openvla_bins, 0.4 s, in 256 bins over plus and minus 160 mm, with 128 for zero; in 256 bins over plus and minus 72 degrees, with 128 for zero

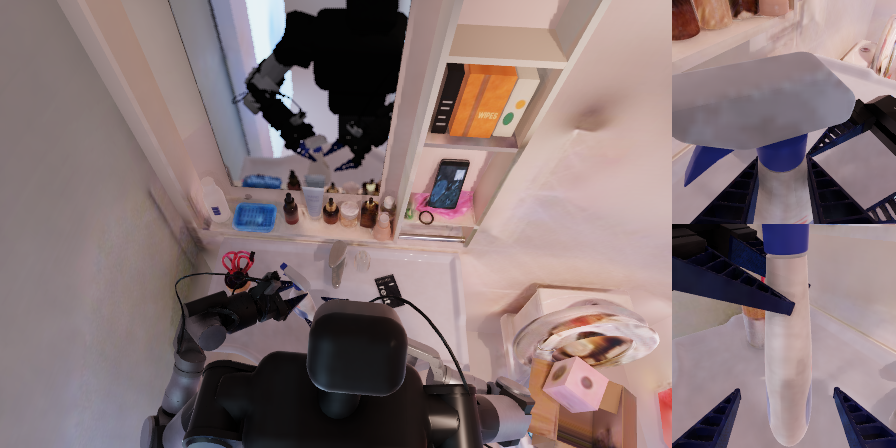R -57 241 1149, -79 -38 48, 59 -68 43, 75. L -95 179 1114, 79 -24 56, 53 72 -44, 37. Camera 1238, 1 -53 -85

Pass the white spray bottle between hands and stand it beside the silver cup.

196 119 161 114 154 145 152 73 131 123 128 121 115 37
